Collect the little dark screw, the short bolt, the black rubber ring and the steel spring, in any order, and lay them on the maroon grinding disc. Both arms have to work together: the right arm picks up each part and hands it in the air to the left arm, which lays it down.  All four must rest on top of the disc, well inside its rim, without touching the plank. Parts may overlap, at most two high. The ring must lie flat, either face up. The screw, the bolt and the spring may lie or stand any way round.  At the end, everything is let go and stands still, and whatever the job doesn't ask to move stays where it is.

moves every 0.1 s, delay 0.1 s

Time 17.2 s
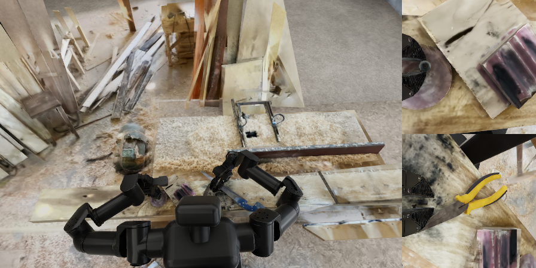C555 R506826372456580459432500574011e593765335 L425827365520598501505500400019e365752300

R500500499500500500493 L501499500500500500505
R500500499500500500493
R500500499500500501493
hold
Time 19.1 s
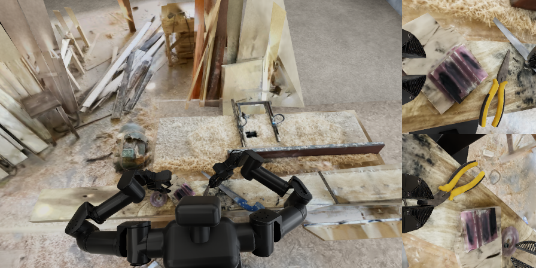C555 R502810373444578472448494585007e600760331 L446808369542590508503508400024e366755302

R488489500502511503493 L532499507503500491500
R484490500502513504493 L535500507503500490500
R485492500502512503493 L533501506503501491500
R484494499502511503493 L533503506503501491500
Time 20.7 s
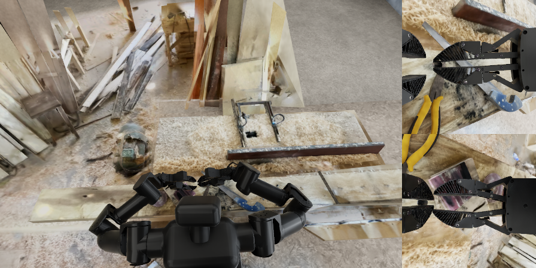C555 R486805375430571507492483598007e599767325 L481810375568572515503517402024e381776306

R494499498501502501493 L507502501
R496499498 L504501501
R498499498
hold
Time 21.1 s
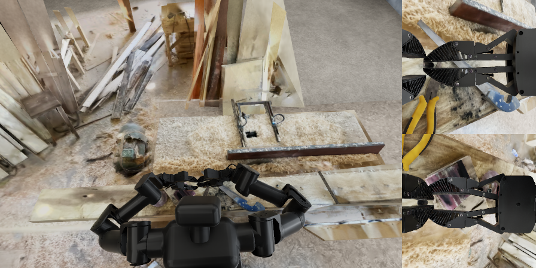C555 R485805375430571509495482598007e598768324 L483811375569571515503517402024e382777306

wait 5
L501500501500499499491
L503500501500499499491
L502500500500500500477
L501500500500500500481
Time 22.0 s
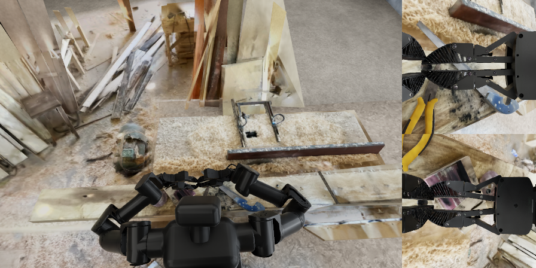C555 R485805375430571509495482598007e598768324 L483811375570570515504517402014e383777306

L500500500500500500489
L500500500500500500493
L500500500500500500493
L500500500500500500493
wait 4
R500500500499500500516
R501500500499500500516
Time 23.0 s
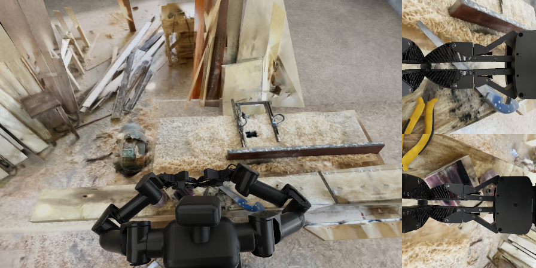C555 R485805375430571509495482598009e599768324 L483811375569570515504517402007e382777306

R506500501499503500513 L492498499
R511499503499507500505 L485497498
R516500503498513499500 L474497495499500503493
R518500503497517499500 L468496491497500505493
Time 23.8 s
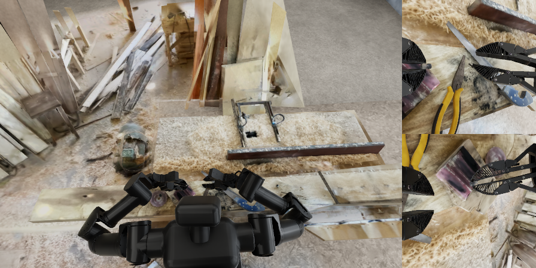C555 R495806376437573527527489595022e597775315 L465809371563577513504513401007e373767300

R514503502497518501500 L467500487496500506493
R514506501496518501500 L467500486496499506493
R512508500496518501500e492508495 L468501486497500506493
R515510504496519499500e501499500 L467503485497500506493
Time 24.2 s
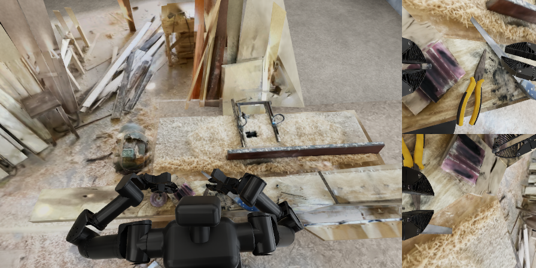C555 R500808376444574538550493586022e589785309 L452809367556583509504509400007e366758295

R517513507496521499500 L467505485496500506493
R517514508496523499500 L468506485496499507493
R509511502496514500500 L480505491498499504493
R505511500496511500500e502500495 L484506492498500503493
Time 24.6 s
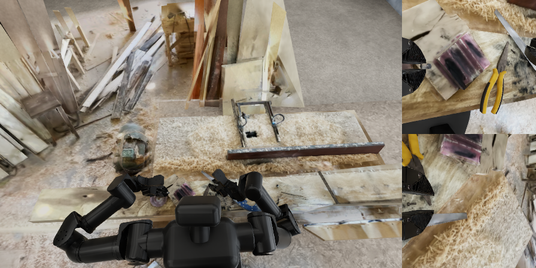C555 R505812377456576547570496572022e586787307 L439811362548587506504505400007e361746289

R505511502497512500500e507497496 L482508490497500504493
R505514499496510499500 L481508491498500504493
R502509498498506499500 L489505494
R500507499498505500500e510494500 L493507495498500502493
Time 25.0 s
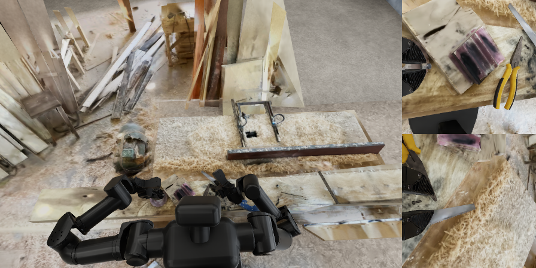C555 R507816378463578551580498561022e587788305 L433813359545589504504503400007e359740287

R500507499498506500500e514490502 L494509496
R503507499499505499500 L494509497499500502493e500501500
R501505499499504500500 L496508497
R501505499499504500500 L497506497498500501493
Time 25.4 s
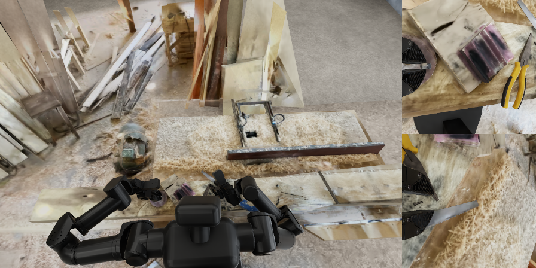C555 R507818378467579552584499554022e589786305 L430816358542591503504502400007e359739287

R499505499499504500500e505496502 L497506497
R500505499499504500500e506495503 L496506498499500502493
R502505500499503499500 L496506497
R501503500 L498503498
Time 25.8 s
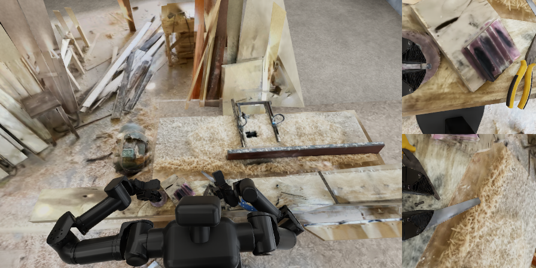C555 R508820377470579553587500549022e590785305 L429819357540591502504500400007e359738287

hold
hold
hold
R500505501500501500495 L499505500
R500509501500502500495 L499509501
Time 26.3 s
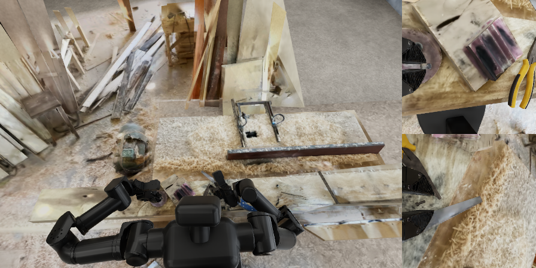C555 R508820378471579553587500548021e589786304 L428820357540592502504500400007e359738287

R499511499499501500495 L500510500
R499508499 L501507500
R500507499 L501506499
R500508499 L500507499
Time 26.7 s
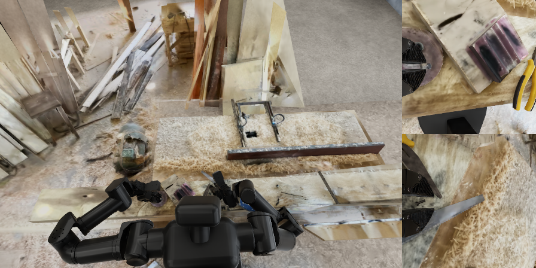C555 R507823378471579554588500547016e589786303 L428823357540592502504500400007e360740287

R500509499 L501507499
R501508499 L501507499
R501505499500501500483 L501504499500500500515
R501503499500501500484 L501501499499500500515
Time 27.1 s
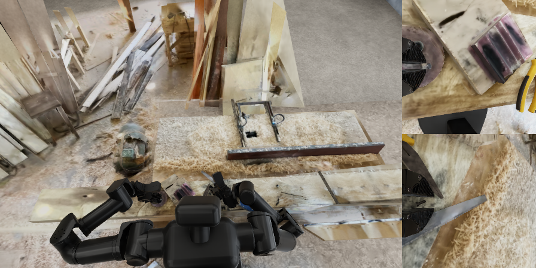C555 R507826378471579554588500547013e589787302 L428826357540592502504500400008e360742287

R500501498499500500490 L501500499500500500513
R500501498499499500493 L501500500500500500506
R501501500500499500493
R501501501500500499493 L502500499
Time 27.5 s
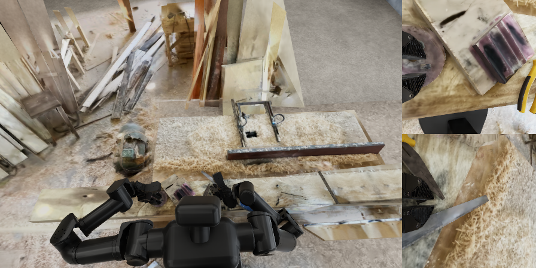C555 R507826378471579553588501547008e589787301 L428826357540592502504500400021e360743287

hold
hold
hold
hold
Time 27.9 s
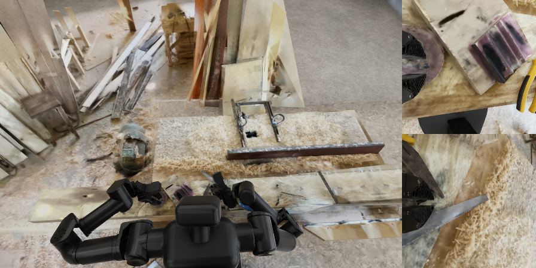C555 R507826378472580553588500547008e589787302 L428826357540592502504500400021e360742287

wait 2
R500496501 L500493500
R500491503 L501486501
R499480504 L504477504501500498500
R499470505 L508472504502500496500
R497470505503494501493 L513473508504500496500
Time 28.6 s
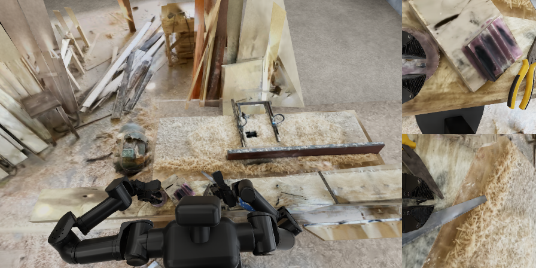C555 R507822377472581552588500547008e589786305 L430819357542591502504500400021e359740288

R495473505505487502493 L518477508503501496500
R497478504506484501493e522478517 L522481510503501495500
R497480503506484500493e523475518 L524484513504501495500e506527507
R495482501505483500493 L528488513504501495500
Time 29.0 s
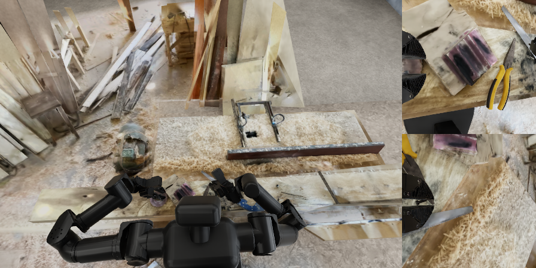C555 R505813378460578548576499565008e594780312 L438810361548587506504504400021e360742290

R492483501505482500493 L530491513503501495500
R491484502505483500493 L531494512503501494500
R490485501505483501493e518473515 L531496512503501494500
R488487499505482501493e520469514 L530498512503500495500
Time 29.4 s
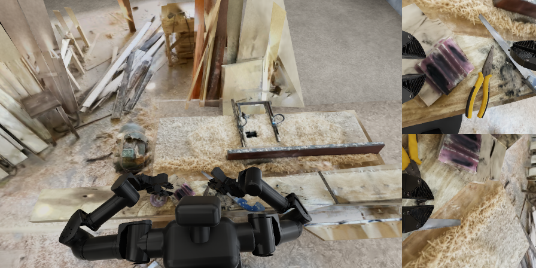C555 R501808377447575540557496582008e599773317 L451808366555583509503508400021e365755295

R488490497506482500493 L530499512503500495500
R485492496505482500493 L530501511503501494500
R484493495504482501493 L529503511503501494500
R484494497504482501493 L529504511503500495500
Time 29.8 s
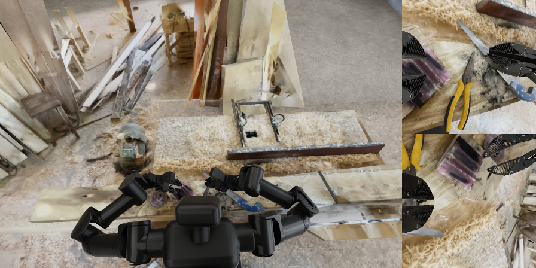C555 R496806377439573531537491593007e603765321 L461808369561579511503512401021e370763299

R485497497504482500493 L529504511503500495500
R486498497504484500493 L527504509502500495500
R488498497503486501493 L523504507502500496500
R490498498503489501493 L518504506502500497500
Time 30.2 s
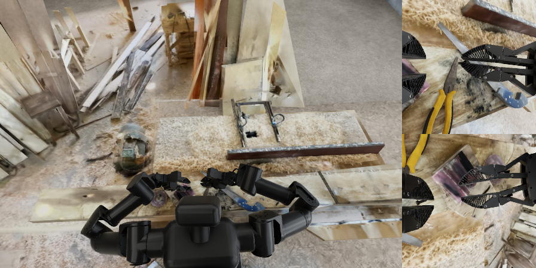C555 R490805375432571517511487598007e604760325 L474809373566573515504516401021e376771303

R495498500502494500493 L510503503
R494498499501495500493 L507502502
R492497499502495501493 L508502503500500499500
R492497498502495501493 L509502503
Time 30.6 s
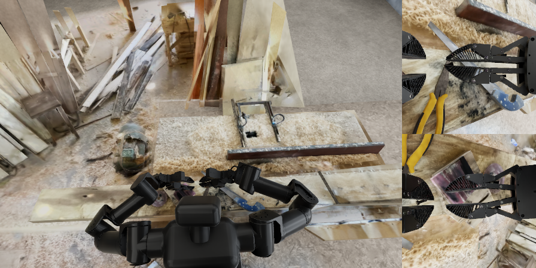C555 R488806375432572514504485599007e604759327 L478810374568572515504516401021e379773304

R493498498501495501493 L507502503501500499500
R493497499501495501493 L507501503
R493497499501496501493 L506502502
R493497499502496501493 L506502502500500499500
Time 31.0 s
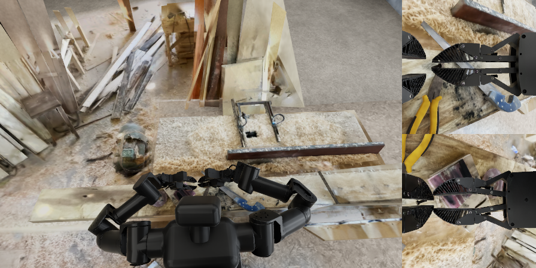C555 R486806375431571510498484599007e603759328 L482810375569571515504517402021e381775306

R494497499502496501493 L505502502
R496497499 L502502502
R497497500
R497497500
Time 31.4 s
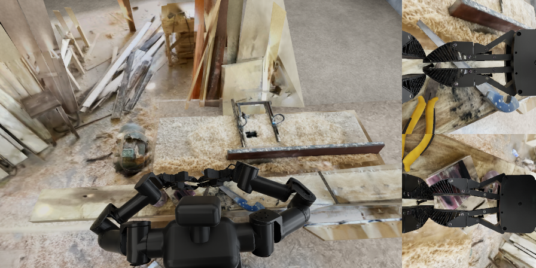C555 R485806375430571509495483598007e602759329 L483811375569570515504517402021e382776306

R497497499
R498497499
R499498499
hold
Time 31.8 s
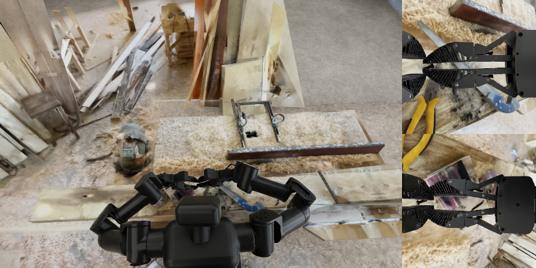C555 R485805375430571509495483598007e602759329 L483811375569570515504517402021e382776306

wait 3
L502500499500500500494
L503501498500500500494
L503501498500500500479
L502500498500500500482
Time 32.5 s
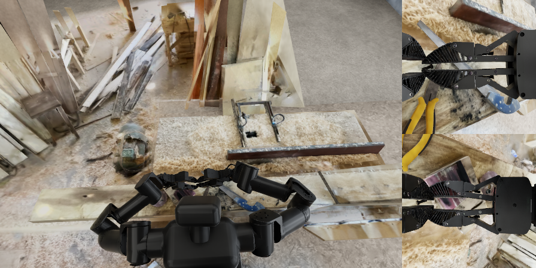C555 R485805375430571509495482598007e602759329 L483811375569571515504517402011e382776306

L501499499500500499489
L500499500500500499495
L500499500500500500495
L500499500500500500495
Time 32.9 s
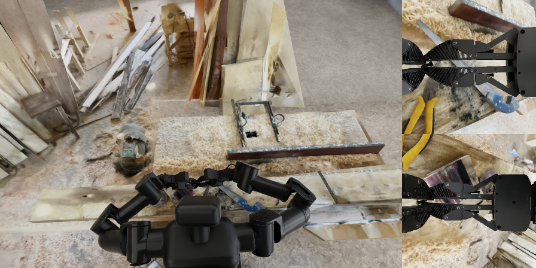C555 R485805375430571509495482598007e602759329 L484811375570570515504517402005e382776306

hold
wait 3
R500500500499500500516
R500500500499500500516
R508500500500499498531 L487498499500500502495
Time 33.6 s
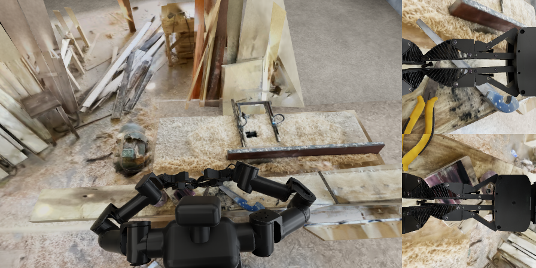C555 R485805374430571508494483598013e603758329 L484811375570570515504517402005e381776306

R516500503500497496522 L474497497499500503495
R521499503500496494515 L465497495498499507495
R522500504501495494505 L463499493496499510495
R522501503500494493500 L464498493496499510495
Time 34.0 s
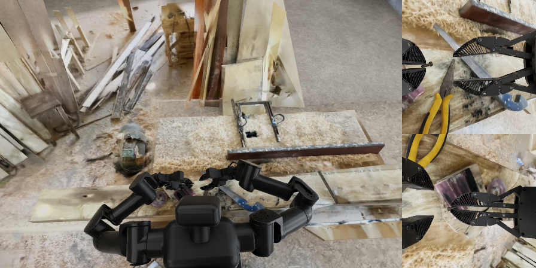C555 R490805373433575503488485598038e604755329 L473810374564575514504516401005e377771304

R515501503500497495500 L475498496498499507495
R514501504501497495500 L475499495498499507495
R518504500500495494500 L468501492496500509495
R521504501500495493500 L462500493496499511495
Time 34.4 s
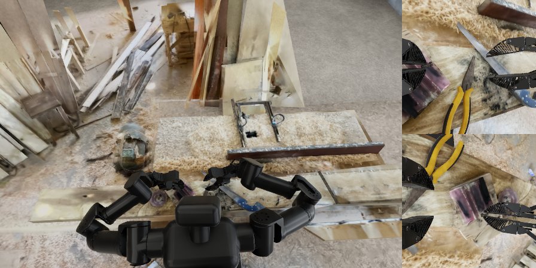C555 R497806373440580498479487597039e606752329 L461809372555583512503512401005e372764304

R515502502500497495500 L475500495498499508495
R513503502500496495500 L476502494498500507495
R516507500500495494500 L469504491496500509495
R519509500500495493500 L462504493496499511495
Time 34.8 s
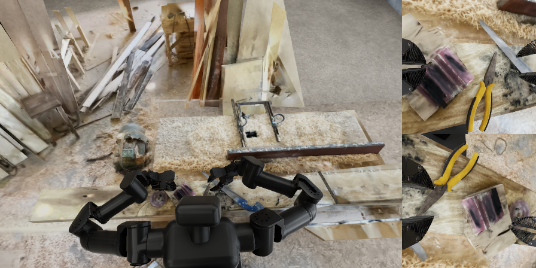C555 R503808371447584493471490595039e607749329 L449809370545589509502509400005e367757303

R514506500500497495500 L474503495497499508495
R512507501500496496500 L474505494497499508495
R513511500500495494500 L468507491496499509495
R514513500500495493500 L465508491496498510495
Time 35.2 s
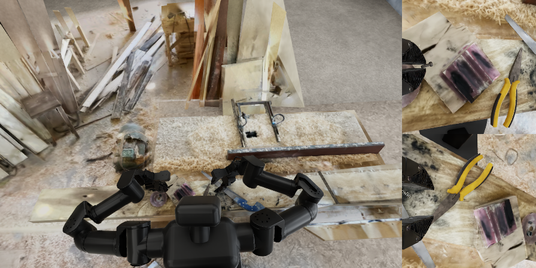C555 R510812370456589488463494593039e607748330 L435811368532595506503505400005e364750301

R509509499500496495500 L474507494497499507495
R505509501500497496500 L482510495497499506495
R503510502500497497500 L484513496497499506495
R502509501500497497500 L487513495497499505495
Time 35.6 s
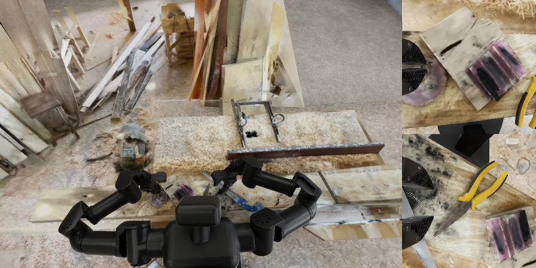C555 R512816369462591485458497591039e606748331 L427813367523597504503503400005e363747300

R502507501500498497500 L489511495498499504495
R501505502500498498500 L490509496498500504495
R502505502 L491508496498500503495
R501504502500499499500 L494507497498499502495
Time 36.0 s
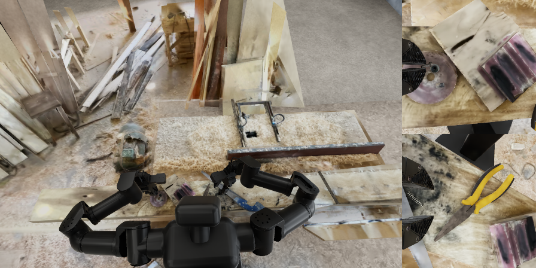C555 R513819369465592483455499589039e605749332 L423817366517598502503502400005e363747300

R501504502500499498500 L493506497499499503495
R501503502 L494506497499499503495
R501503502501499499500 L495506496
R501502503 L497505497498500501495
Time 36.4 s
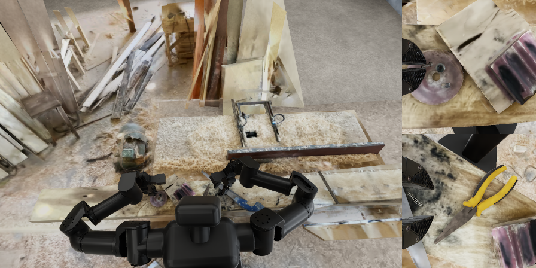C555 R513820369467593483454500589039e604749333 L420819365514599502504501400005e363747300

R500501502 L497503497
R500500503 L499502499
R500499502 L500502499
R500499502 L500502498
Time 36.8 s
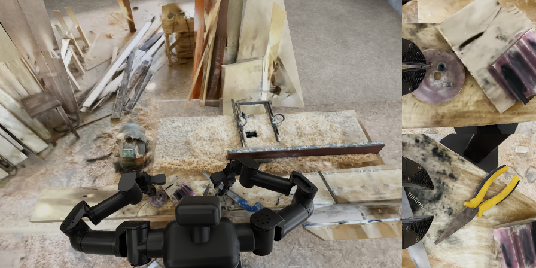C555 R514821369468593483453500588039e604750333 L420819365513599501504500400005e363747300

R500499502e498504499 L499502498
R500499502e498505499
hold
hold
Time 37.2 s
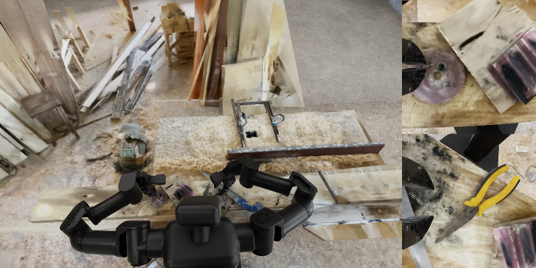C555 R514821369468593483453500588039e604750333 L420820365513599500504500400005e363747300

hold
R500506499500500500487 L500508499
R499512496500500499487 L500515499
R500514496500500499490 L501517499
